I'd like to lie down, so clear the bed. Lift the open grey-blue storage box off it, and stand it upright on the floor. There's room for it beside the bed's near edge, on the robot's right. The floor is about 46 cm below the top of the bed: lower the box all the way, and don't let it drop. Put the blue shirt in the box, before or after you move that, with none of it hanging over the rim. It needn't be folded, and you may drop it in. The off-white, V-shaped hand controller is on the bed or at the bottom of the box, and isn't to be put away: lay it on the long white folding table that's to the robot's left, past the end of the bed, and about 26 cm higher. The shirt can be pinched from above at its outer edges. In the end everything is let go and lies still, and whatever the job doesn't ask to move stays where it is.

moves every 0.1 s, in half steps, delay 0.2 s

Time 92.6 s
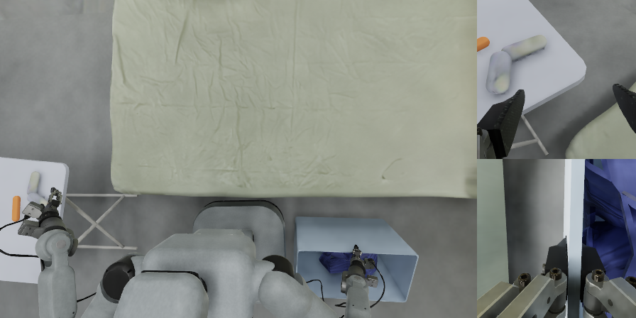C583 R612859155526591532499533406006e565704119 L283737227436563544556500583074e349681105

R503522554493498499495
R504536560486498498495
R503526543488498499494
R502526546489498501494e496538520
R503538549482498500495e491556528
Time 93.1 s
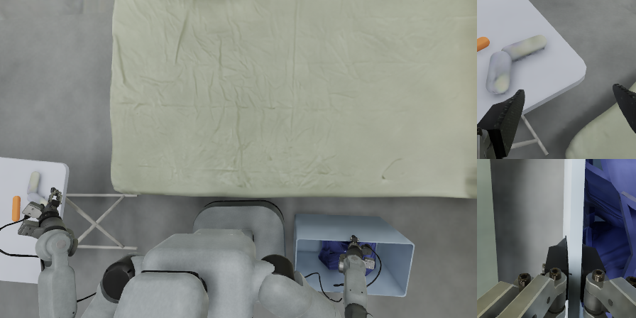C583 R612867166526594521499522403006e566713124 L283737227436563544556500583074e349681105

R505526539490500498494
R505526548491498500494
R503540549482498500495
R504528536487498500493e487548528
R506524537491498500493e478550524
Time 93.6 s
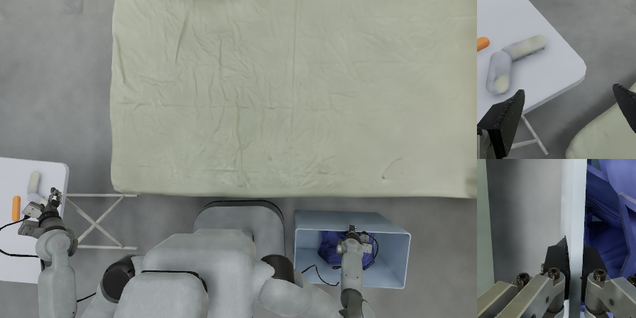C583 R612875175526596510499511401008e564723130 L283737227436563544556500583074e349681105

R511528532488502499493
R509530533488500499493
R505516524493498499493
R504512518493500499494e480532518
R505514515490498498494e474538519
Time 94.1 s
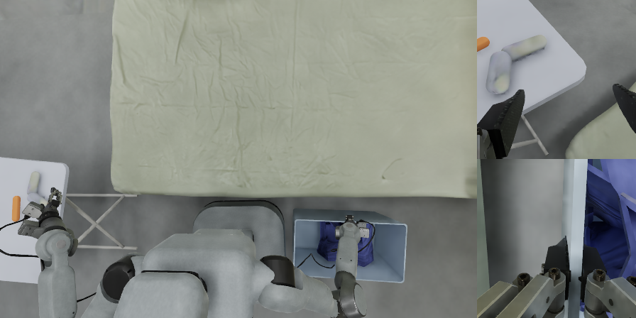C583 R612882183525597502499502400007e561735139 L283737227436563544556500583074e349681105

R506514517493500499494
R510510517495500498494
R509508514495500498494
R506508513493500499494
R505508511493498499494e484522518
